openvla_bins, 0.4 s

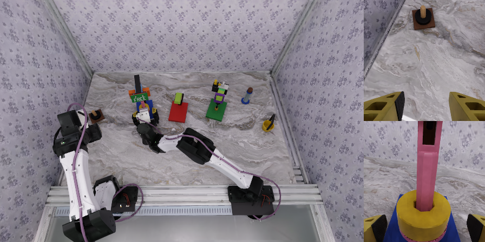R -197 -54 1075, -18 -81 55, 98 -20 3, 77. L -387 49 839, -22 -9 97, 93 -32 18, 43. Camera 957, -1 -50 -86

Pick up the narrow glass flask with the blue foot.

135 160 102 127 129 127 139 128 128 128 128 128 128 116
